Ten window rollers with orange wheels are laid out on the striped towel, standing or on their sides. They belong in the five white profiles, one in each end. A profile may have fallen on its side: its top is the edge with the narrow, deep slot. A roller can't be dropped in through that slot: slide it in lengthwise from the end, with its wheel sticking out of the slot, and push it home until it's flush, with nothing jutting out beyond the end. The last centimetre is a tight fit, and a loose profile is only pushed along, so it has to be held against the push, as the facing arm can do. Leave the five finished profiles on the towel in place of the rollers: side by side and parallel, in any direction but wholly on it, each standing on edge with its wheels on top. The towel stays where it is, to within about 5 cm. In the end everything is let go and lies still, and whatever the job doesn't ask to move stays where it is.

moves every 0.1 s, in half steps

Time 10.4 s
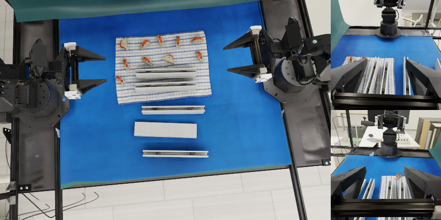C578 R542666321401498484484498599058 L456670316599507509509501400059

R500504502499500496473 L500506502499500504473
R501506504500500492473 L501512504498498509473
R498518509500502484485 L501522512496496517485
R495526514501504477500 L504524516495496522500
R492526516500506473500 L505522519495496524500
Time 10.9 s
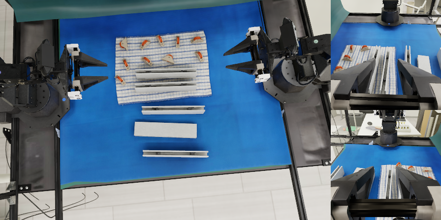C578 R542672322402510486486500599033 L456676317598520510510500401033

R490524519499506471500 L505522519494496526500
R490522517499504471500 L505524521494496528500
R489522515499502471500 L505524521492496527500
R489522515499502469500 L507522521490494527500
R492524516495502468500 L507522521490492527500
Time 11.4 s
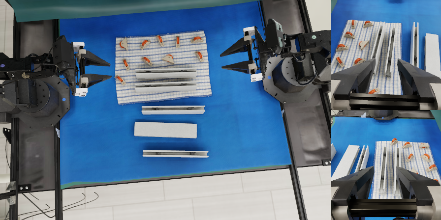C578 R541680325407535490489499599033 L456685321590543512513499401033

R490524517491506469500 L507522519494492526500
R489524515489508472500 L505524521496494528500
R491524512496508472500 L505522521498494527500
R491524514499508471500 L505522523498492527500
R490524517503508470500 L505520523498494527500
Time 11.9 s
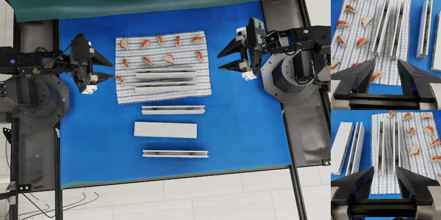C578 R540689328418556493495505600033 L456693324576564513518499402033

R490522519504508472500 L505518523500496527500
R483522523502512473500 L501516522504508526500
R475524526498516474500 L499512521506520527500
R454526542492528473500 L496522519506534527500
R437528556488538474500 L494532518506546527500
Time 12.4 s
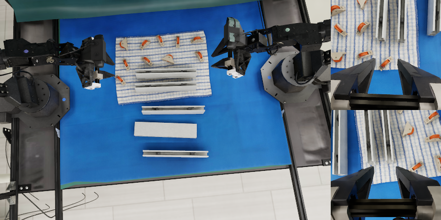C578 R534698334434575501510508599033 L455702328559581506499508400033

R419530568486550477500 L494546518504554526500
R408532573486554477500 L494556518502558524500
R405534576489558478500 L494560518499562521500
R403534578492560481500 L494562518496564517500
R404532580494560485500 L496558517495558512500
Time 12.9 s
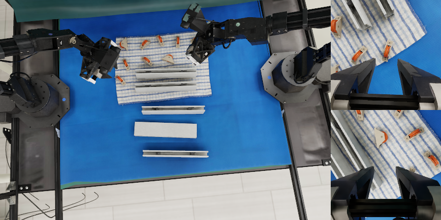C578 R515710350455588517554512583033 L452718331537591482448504415033

R406532580499560486500 L495554515492554510500
R406530582501562487500 L499536513493538504500
R406526580504562489500 L500520510494526501500
R418524571507554494500 L504502507498510499500
R430520562507544496500 L507492504
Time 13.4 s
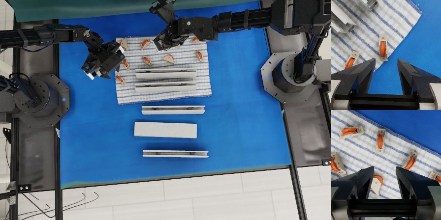C578 R498722366478592532586504550033 L451727333526592470429497430033

R454510540506526501500 L507488504
R471498525507516503500 L507488504
R483484516505508505500 L507488503
R488474509504502507500 L507486503
R489470507504500507500 L505486505
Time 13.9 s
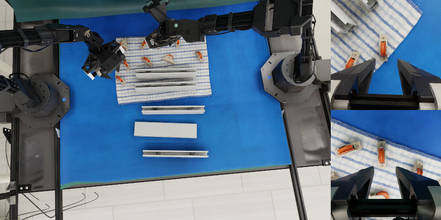C578 R494727370483592535591501542033 L451727333526592470429497430033

R489468507504502507500 L505486505
R491470506504502507500 L507486503
R491470506504502507500 L507486504
R491470506502500508500 L505486505
R489468505502500508500 L507486504
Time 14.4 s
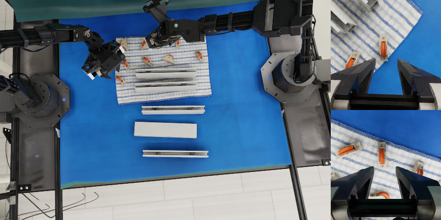C578 R494727370483592535591501542033 L451727333526592470429497430033

R491468506503502505500 L507486504
R493470506503502505500 L507486504
R491470506504500507500 L505488503
R489468507504500507500 L505488503
R489470507504500507500 L505488503
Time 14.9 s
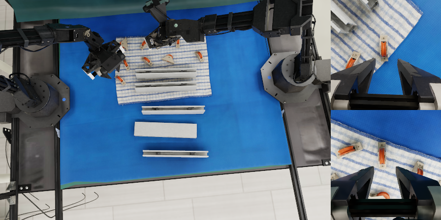C578 R494727370483592535591501542033 L451727333526592470429497430033

R491470504501500506500 L505488503
R491470504501500506500 L505488503
R491468506504500507500 L505488503
R491470506504500507500 L503492503
R491468506504500507500 L502496501
R491468506503500505500
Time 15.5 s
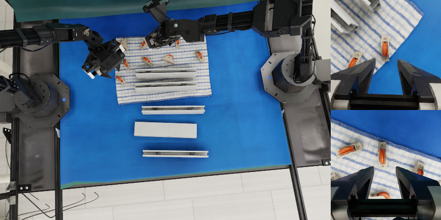C578 R494727370483592535591501542033 L451726333527591470429498430033

R491468506503500505500
R491470506504502507500
R491470506502502508500
R491470506502500508500
R491470506501500506500
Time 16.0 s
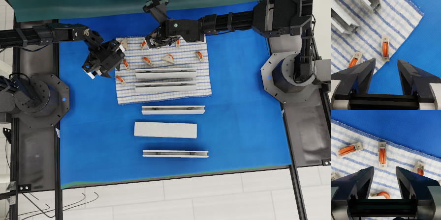C578 R494727370483592535591501542033 L452726333527591470429498430033

R491470506503500505500
R492470508504500507500
R492468508504500507500
R491470506504502507500
R493470506503502505500
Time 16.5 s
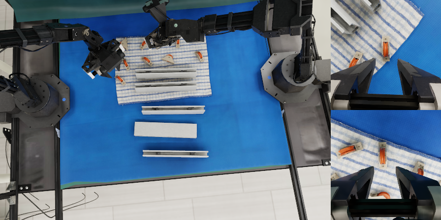C578 R494727370483592535591501542033 L452725333528591470429499430033

R493470506503500505500
R493470506503500505500
R491470506504500507500
R491470506504500507500
R491470506501500506500
R493470506501500506500
R493470506504502507500
R492468508504502507500
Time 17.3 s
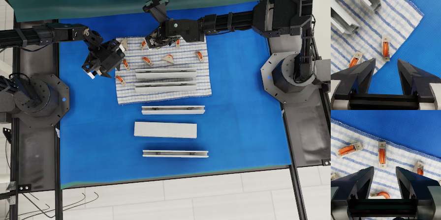C578 R494727370483592535591501542033 L452725333528591470429499430033

R491470506503500505500
R493470506503500505500
R493470506502502508500
R499482504501500504500 L494510493499500502500
R507496503502498501500 L488522484497500505500
R507506504 L489534488497498503500
R501512504502498501500 L491546490497494503500
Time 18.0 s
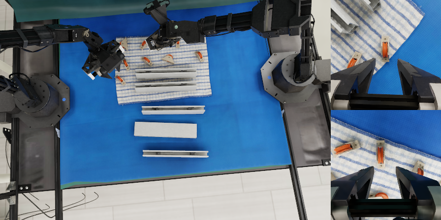C578 R494730370483592535590500543033 L451728333529591471430499429033

R495514505 L494552491497492503500
R495516505503498503500 L494554493497492505500
R497514505 L494552491497496505500
R497510507 L491550490
R501504506 L488540484495500505500
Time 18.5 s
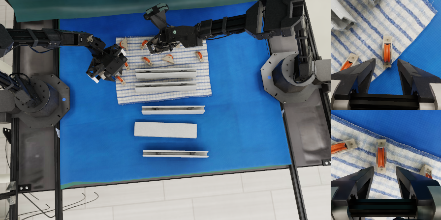C578 R494737370483592535590500544032 L452736334530591472433499426033

R505500505500500502500 L486532483495500505500
R493486506501500506500 L494518493499500502500
R481476508502502508500 L501508504500498500500
R485476506502502508468 L501504504500500500468
R487478507501500506468 L500504502499500502468
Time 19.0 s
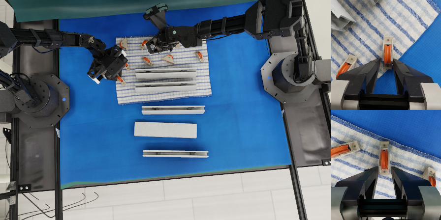C578 R493737370481592535590502544016 L452738334530591472433500426016

R491478506503500505482 L498506499499500502482
R493478506503502505487 L497508497499500502488
R493478506503500505487 L495508497499498502488
R493478506501500504487 L495506497499498502488
R493478506 L495508497
